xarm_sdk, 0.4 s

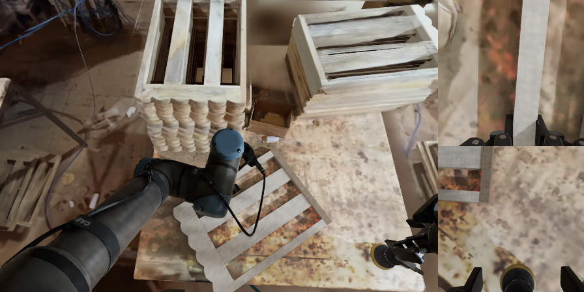R 269 -226 161, 18 13 -97, 62 -79 1, 80. L 429 222 17, 0 0 -100, -79 -61 0, 24. Camera 190 222 835, 41 2 -91, 4 -100 -1
right.set_servo_cartesian([268.5, -225.9, 160.6, 179.6, -12.9, 38.2])
right.set_gripper_position(773)
left.set_servo_cartesian([429.0, 222.5, 16.8, 180.0, -0.1, -52.4])
left.set_gripper_position(229)

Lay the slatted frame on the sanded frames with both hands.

right.set_servo_cartesian([268.6, -225.6, 160.8, 179.6, -12.9, 38.2])
right.set_gripper_position(777)
left.set_servo_cartesian([429.9, 217.3, 16.7, 180.0, -0.1, -51.2])
left.set_gripper_position(1)
